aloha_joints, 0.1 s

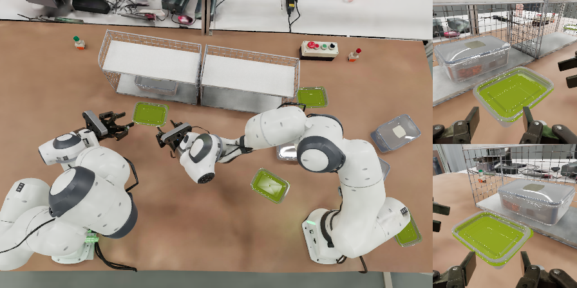R joints 28 55 42 -99 -140 130 132, 416 169 74, 75 52 -42, 55 -83 -5, 61. L joints 81 -54 -111 -165 -155 91 133, 438 335 75, 59 -69 -41, -74 -67 5, 60. Camera -2 0 1176, 29 -5 -95, 1 -100 5
[1.417, -0.934, -1.931, -2.872, -2.704, 1.591, 2.320, 0.69, 0.494, 0.964, 0.724, -1.720, -2.449, 2.263, 2.295, 0.70]

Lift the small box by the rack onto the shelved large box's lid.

[1.404, -0.950, -1.931, -2.873, -2.705, 1.595, 2.308, 0.69, 0.493, 0.964, 0.725, -1.721, -2.449, 2.262, 2.295, 0.70]
